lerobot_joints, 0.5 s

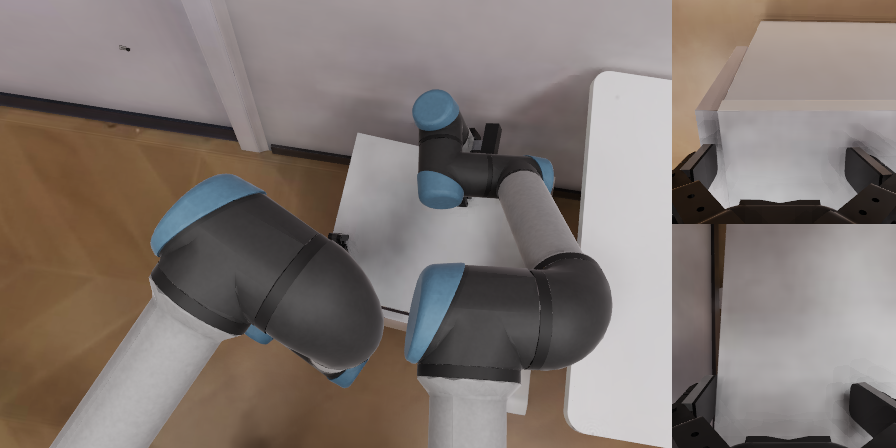R joints -175 1 47 -130 -115 101, 757 -150 -278, -7 -44 -90, -100 7 5, 85. L joints -207 -13 106 -192 -102 -114, 507 92 -274, 3 -25 -97, 100 -5 5, 85. Camera 320 69 989, 23 4 -97, 16 -99 0
{"right_j1.pos": -174.8, "right_j2.pos": 0.8, "right_j3.pos": 46.6, "right_j4.pos": -129.9, "right_j5.pos": -115.4, "right_j6.pos": 100.6, "right_grip.pos": 100, "left_j1.pos": -206.7, "left_j2.pos": -12.5, "left_j3.pos": 106.2, "left_j4.pos": -191.8, "left_j5.pos": -101.7, "left_j6.pos": -114.0, "left_grip.pos": 100}

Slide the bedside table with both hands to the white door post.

{"right_j1.pos": -174.9, "right_j2.pos": 0.8, "right_j3.pos": 45.4, "right_j4.pos": -128.0, "right_j5.pos": -115.0, "right_j6.pos": 99.8, "right_grip.pos": 100, "left_j1.pos": -209.0, "left_j2.pos": -13.2, "left_j3.pos": 106.6, "left_j4.pos": -191.2, "left_j5.pos": -96.8, "left_j6.pos": -114.9, "left_grip.pos": 100}
